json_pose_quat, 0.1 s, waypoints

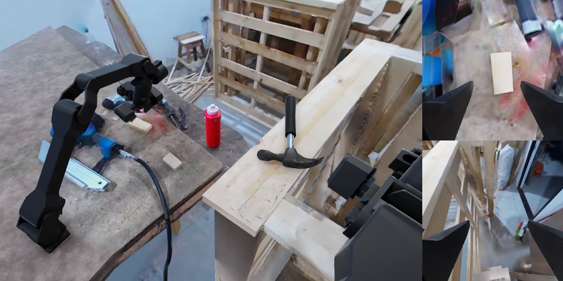R 334 -389 314, 79 -26 -56, -31 -95 1, 86. L 459 380 83, -2 39 -92, 100 -5 -4, 68. Camera 3 -232 651, 60 37 -71, 52 -85 0
{"right": {"position": [0.334, -0.389, 0.314], "rotation": [0.076, 0.872, -0.137, 0.463], "gripper": 0.086}, "left": {"position": [0.459, 0.380, 0.083], "rotation": [0.152, -0.712, -0.673, -0.132], "gripper": 0.068}}

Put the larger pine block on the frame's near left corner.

{"right": {"rotation": [0.077, 0.872, -0.138, 0.463]}, "left": {"position": [0.464, 0.392, 0.073], "rotation": [0.152, -0.691, -0.695, -0.127], "gripper": 0.069}}
